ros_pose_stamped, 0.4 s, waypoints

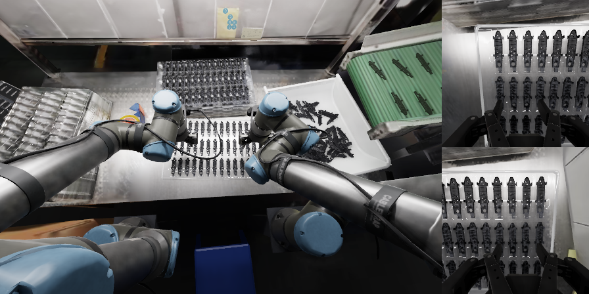R 347 -189 50, 0 0 -100, -5 -100 0, 70. L 362 114 51, 0 0 -100, -6 -100 0, 70. Camera 70 -13 772, 35 -5 -93, -6 -100 3
right_pose: {position: {x: 0.3467, y: -0.1887, z: 0.0502}, orientation: {x: -1.000, y: 0.027, z: 0.000, w: 0.001}}
right_gripper: {position: 0.0697}
left_pose: {position: {x: 0.3622, y: 0.1143, z: 0.0511}, orientation: {x: -1.000, y: 0.028, z: 0.001, w: 0.000}}
left_gripper: {position: 0.0698}

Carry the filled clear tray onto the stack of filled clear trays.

right_pose: {position: {x: 0.3468, y: -0.1908, z: 0.0406}, orientation: {x: -1.000, y: 0.027, z: 0.001, w: 0.001}}
right_gripper: {position: 0.0228}
left_pose: {position: {x: 0.3627, y: 0.1120, z: 0.0410}, orientation: {x: -1.000, y: 0.029, z: 0.001, w: 0.000}}
left_gripper: {position: 0.0225}
